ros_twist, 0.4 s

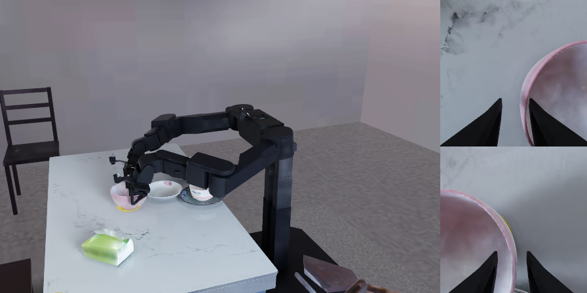R 715 7 67, 37 19 -91, -3 -97 -22, 33. L 717 155 69, 35 -21 -91, 0 -97 22, 33. Base. Camera 905 1687 841, -32 -88 -34, -94 34 0

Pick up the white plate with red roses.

right_twist: {linear: {x: -0.054, y: -0.047, z: 0.111}, angular: {x: 0.10, y: 0.14, z: 0.23}}
right_gripper: {position: 0.026}
left_twist: {linear: {x: -0.080, y: 0.028, z: 0.163}, angular: {x: -0.04, y: -0.28, z: -0.07}}
left_gripper: {position: 0.034}
cmd_vel: {linear: {x: 0.000, y: 0.000}, angular: {z: 0.000}}
